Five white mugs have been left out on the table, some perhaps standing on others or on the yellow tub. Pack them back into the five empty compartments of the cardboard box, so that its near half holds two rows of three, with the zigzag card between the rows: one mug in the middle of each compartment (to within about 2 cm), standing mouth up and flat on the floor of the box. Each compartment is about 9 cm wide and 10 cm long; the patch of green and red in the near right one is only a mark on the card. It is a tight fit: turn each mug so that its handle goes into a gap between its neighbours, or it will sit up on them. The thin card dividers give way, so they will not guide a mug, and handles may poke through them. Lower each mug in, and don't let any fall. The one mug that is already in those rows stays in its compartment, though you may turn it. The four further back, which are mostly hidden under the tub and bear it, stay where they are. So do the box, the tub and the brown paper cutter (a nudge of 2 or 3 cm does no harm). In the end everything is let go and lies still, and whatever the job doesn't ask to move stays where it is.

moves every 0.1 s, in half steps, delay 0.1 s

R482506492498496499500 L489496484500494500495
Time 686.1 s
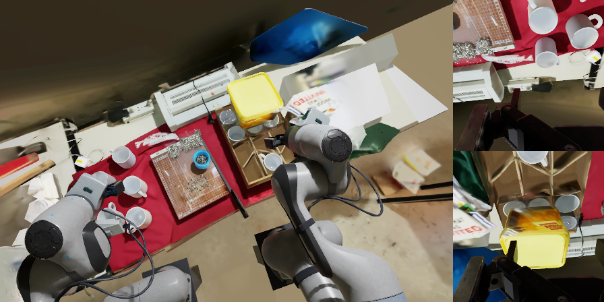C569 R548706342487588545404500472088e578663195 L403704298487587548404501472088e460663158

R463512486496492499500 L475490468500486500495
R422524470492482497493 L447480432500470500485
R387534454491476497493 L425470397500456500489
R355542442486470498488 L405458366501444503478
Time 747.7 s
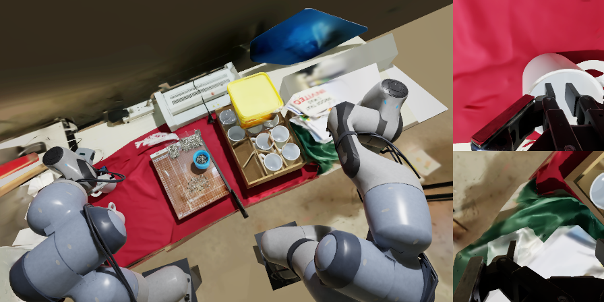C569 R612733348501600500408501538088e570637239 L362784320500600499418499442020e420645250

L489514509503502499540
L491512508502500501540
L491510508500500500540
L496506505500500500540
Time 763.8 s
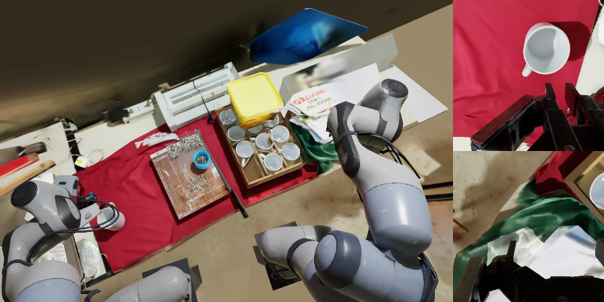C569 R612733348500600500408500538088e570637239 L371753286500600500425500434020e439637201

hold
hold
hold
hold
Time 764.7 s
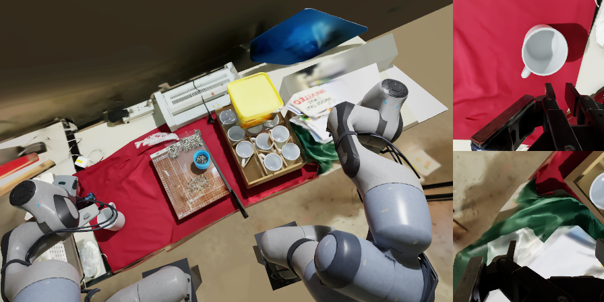C569 R612733348500600500408500538088e570637239 L371752285500600500424500435020e439637201

hold
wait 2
L506520496
L511540491
L520568485501502503500
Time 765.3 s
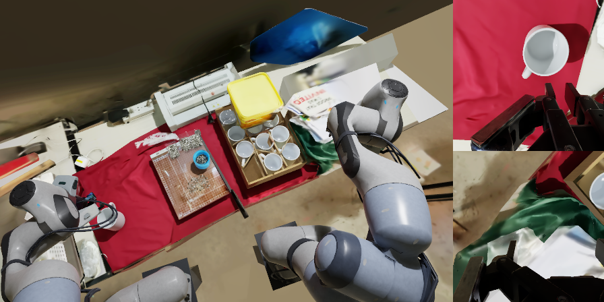C569 R612733348500600500408500538088e570637239 L371754285501600499424500435020e439637202

L525588481501504503500
L525588481
L521592482501504503500
L513586485
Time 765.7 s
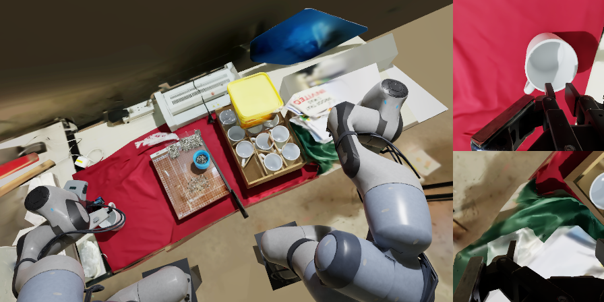C569 R612733348500600500408500538088e570637239 L375766283501600499424500436020e437636206

L508570490
L503562492
L501554496
L501548498
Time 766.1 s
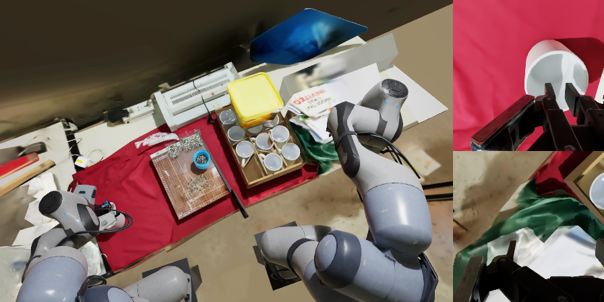C569 R612733348500600500408500538088e570637239 L376775281500600499423499436020e434636212

L502544501
L504538501
L506532502
L508526503
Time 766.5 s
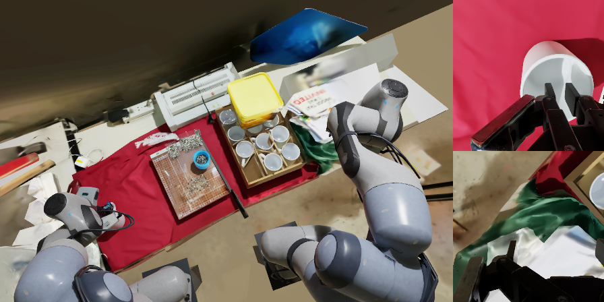C569 R612733348500600500408500538088e570637239 L375781281500600498423499436020e431636218

L508524503
L509522505
L509522503
L509518503
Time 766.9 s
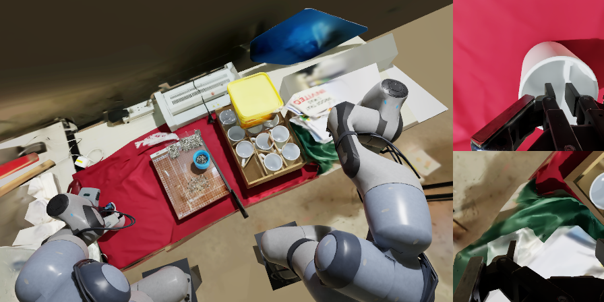C569 R612733348500600500408500538088e570637239 L375784281500600498423499436020e430636221

L509512503
L508506503
L508502503
L508502503504502501540
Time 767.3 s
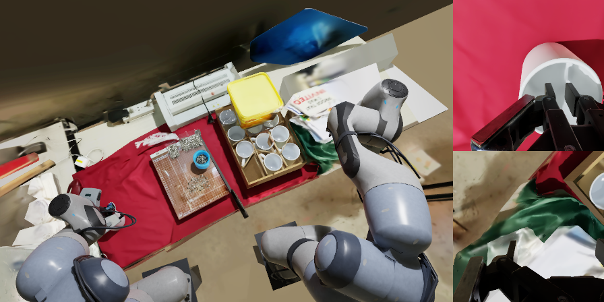C569 R612733348500600500408500538088e570637239 L375785281500600498423499436020e429636223

L507502504504502501540
L509502503504502501540
L508500501504502501540
L506500500503502499540
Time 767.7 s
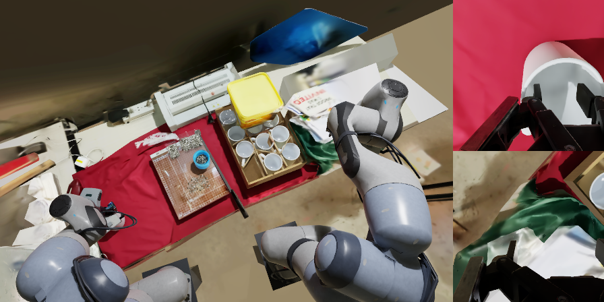C569 R612733348500600500408500538088e570637239 L375786282500600500423499437046e429636223

L507498498501500498540
L507498498501500498540
L507498498500500500540
L507498498500500500540
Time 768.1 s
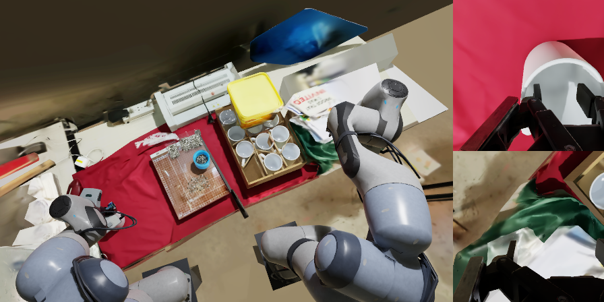C569 R612733348500600500408500538088e570637239 L375786282500600500422500437046e429636222

L507498498500500500540
L507498498500500500540
L505498497500500500540
L504498499500500500540
L502498501500500500540
L500498500500500500540
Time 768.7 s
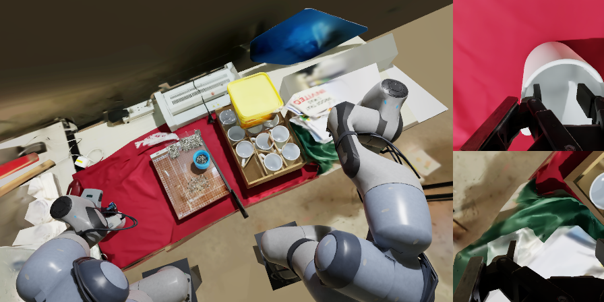C569 R612733348500600500408500538088e570637239 L376786281500600500422500437046e429636222

L497498501500500500540
L497498501500500500540
L497498501500500500540
L497498501500500500540
L497498501500500500540
L497498501500500500540
L497498501500500500540
L497498501500500500540
L497498501500500500540
L497498501500500500540
L497498501500500500540
L497498501500500500540
L497498501500500500540
L497498501500500500540
L497498501500500500540
L497498501500500500540
L497498501500500500540
L497498501500500500540
L497498501500500500540
L497498501500500500540
L497498501500500500540
L497478501500500500540
L500458500500500500540
L513426504500502500540
L525402506501504503540
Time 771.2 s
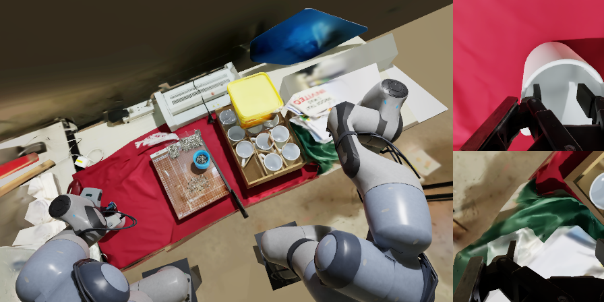C569 R612733348500600500408500538088e570637239 L377782282501600500422501438046e431636218

L557402513501504504540
L582414519501502504540
L620438527501502504540
L646464531501504504540
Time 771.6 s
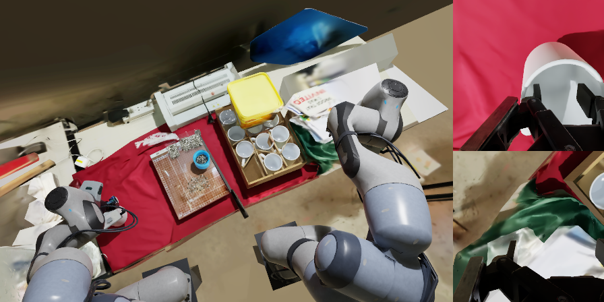C569 R612733348500600500408500538088e570637239 L386768286502600500420502440046e438636206

L665478538501504504540
L673484543501502503540
L675484545502502501540
L673482545502502501540
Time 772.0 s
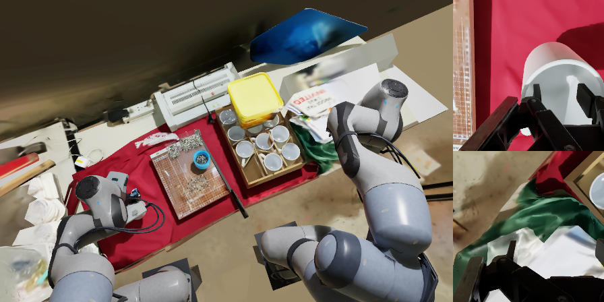C569 R612733348500600500408500538088e570637239 L411765293500600500417500444046e443638198

L668480545502502501540
L666480545500502500540
L665478548500502500540
L664476552500502500540
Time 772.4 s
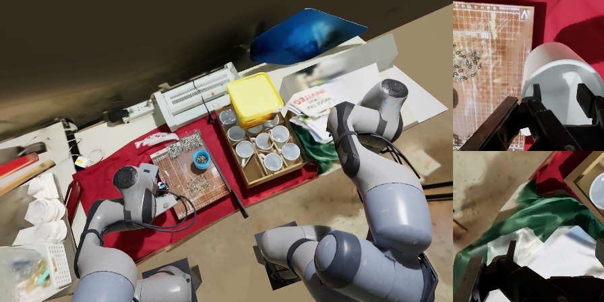C569 R612733348500600500408500538088e570637239 L437762300500600501415500448046e444638196

L665478557498500499540
L668482560496500499540
L668488564496500499540
L672494567494502498540
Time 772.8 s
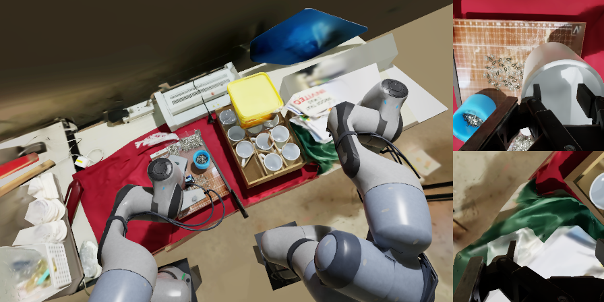C569 R612733348500600500408500538088e570637239 L461756306499600503413501451046e445637200

L673496570494502498540
L675496570492502497540
L673496574492500497540
L672496578492500497540
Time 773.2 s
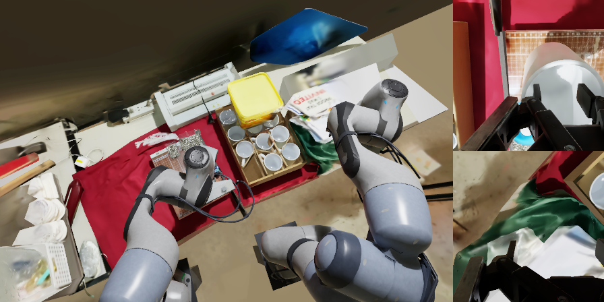C569 R612733348500600500408500538088e570637239 L486753314500600503411501454046e447636212

L668496585494500500540
L663498592496502501540
L660504597495502503540
L660512601495502503540
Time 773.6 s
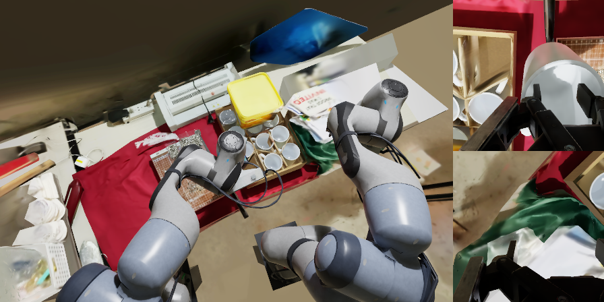C569 R612733348500600500408500538088e570637239 L510749323501600502410502457046e451637229

L638534592495502503540
L618554581496500501540
L579574562496500501540
L547582543497498503540
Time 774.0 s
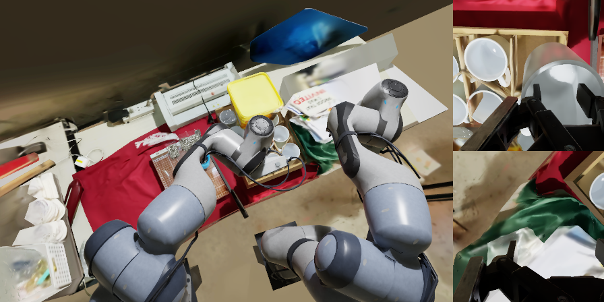C569 R612733348500600500408500538088e570637239 L528751333502600500408502460046e455642245

L522564530499496504540
L511544523501496503540
L508526521506496502540
L506518521506496502540
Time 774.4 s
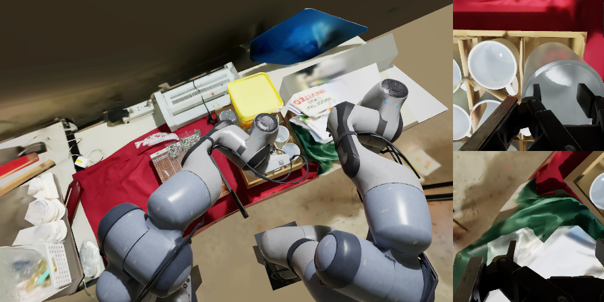C569 R612733348500600500408500538088e570637239 L530757334501600497408500461046e457646252

L506516519506496502540
L504518518506496502540
L506518515504496501540
L507518511502496501540
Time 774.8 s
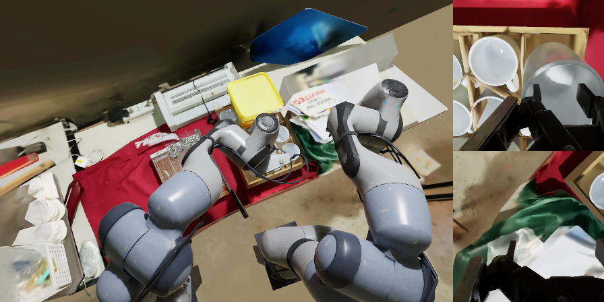C569 R612733348500600500408500538088e570637239 L530757336500600500408500460046e457646253

L506514506500498500540
L504508506500500500540
L501502503500500500540
L499496502500500500540
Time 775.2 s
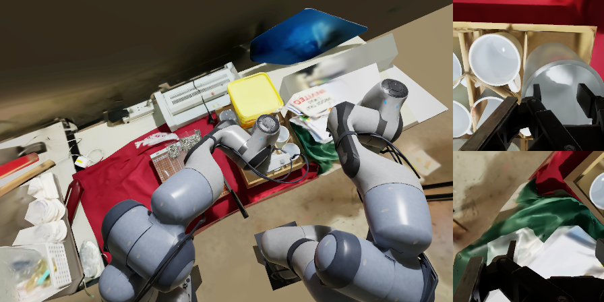C569 R612733348500600500408500538088e570637239 L531760337500600500409500459046e458647254

L498494499500500500540
L499496497500500500540
L497496497500500500540
L497498495499500502540
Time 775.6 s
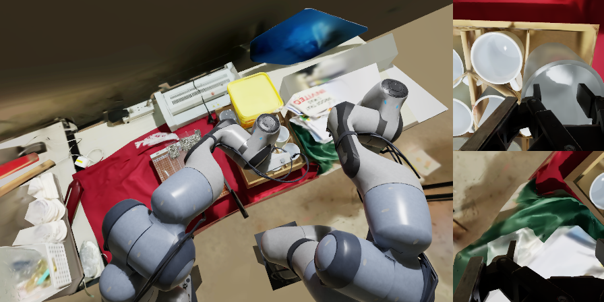C569 R612733348500600500408500538088e570637239 L532759337500600500409500459046e458647255

L497498495499500502540
L499504496499500502540
L501510496499500502540
L501510498499500502540
L499516497499500502540
L499522497499500502540
L498526499500500500540
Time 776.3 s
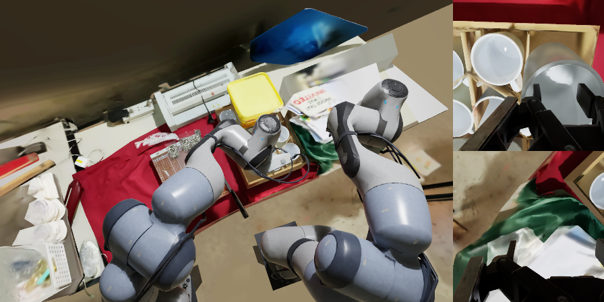C569 R612733348500600500408500538088e570637239 L532760337500600500409500459046e458647255

L498528499500500500540
L500530500500500500540
L500530500500500500540
L500530500501500498540
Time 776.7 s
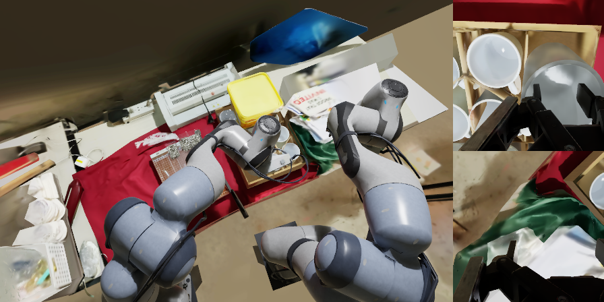C569 R612733348500600500408500538088e570637239 L531763337499600499409499459046e459648256

L501530498501500498540
L501530498503500499540
L499530497502500501540
L499530497502500501540
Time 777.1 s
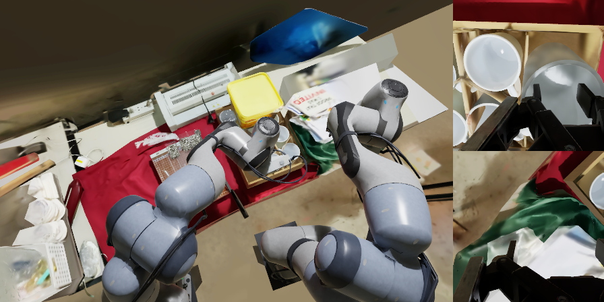C569 R612733348500600500408500538088e570637239 L531766337499600500409499459046e459649258

L499530496501500498540
L499530497501500498540
L499530497501500498540
L497530497501500498540
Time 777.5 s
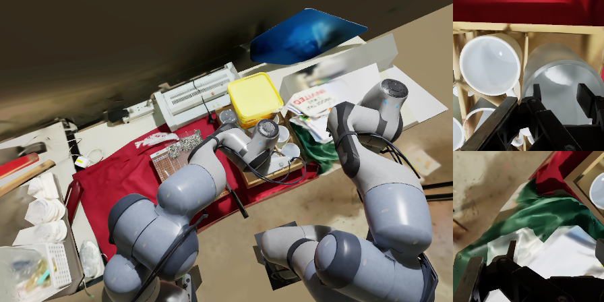C569 R612733348500600500408500538088e570637239 L531769337499600499409499459046e459650259

L499524497503500499540
L499524497502500501540
L499524496502500501540
L499526496500500500540
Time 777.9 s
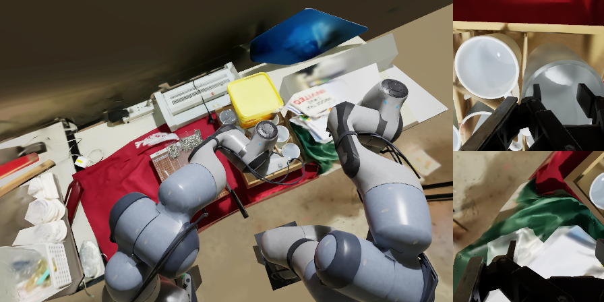C569 R612733348500600500408500538088e570637239 L531771337499600500409499459046e460650260

L499528496501500498540
L499530497501500498540
L497530497503500499540
L497530495503500499540
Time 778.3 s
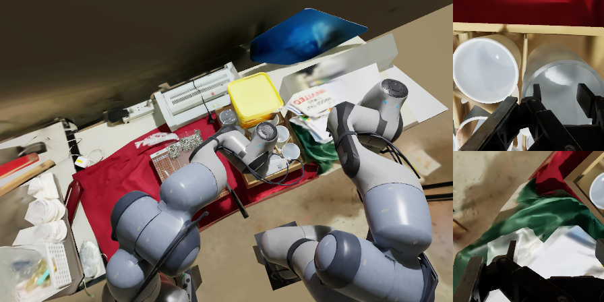C569 R612733348500600500408500538088e570637239 L531774336499600499409499459046e460651261

L497530495501500498540
L497522495501500498540
L499522496500500500540
L499524497502500501540
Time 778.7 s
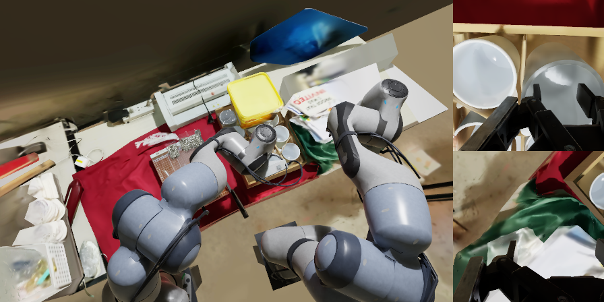C569 R612733348500600500408500538088e570637239 L531777336499600499409499459046e460652262

L499526497502500501540
L501528496501500498540
L501530496501500498540
L499530497501500498540
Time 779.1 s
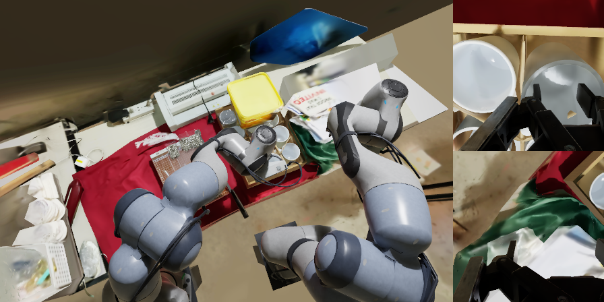C569 R612733348500600500408500538088e570637239 L531779336499600499409499459046e461653263

L499530497501500498540
L499530497501500498540
L499528496503500499540
L499528496502500501540
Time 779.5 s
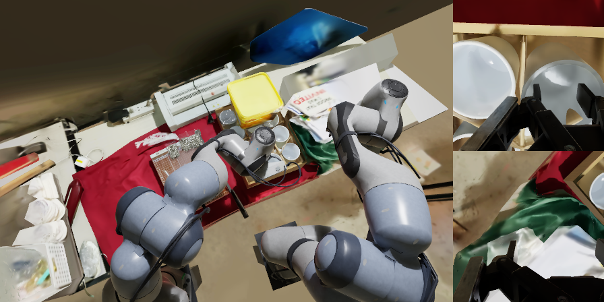C569 R612733348500600500408500538088e570637239 L531782336499600499409499459046e461654264

L499526496502500501540
L499520496501500498540
L499514496501500498540
L499510497501500498473
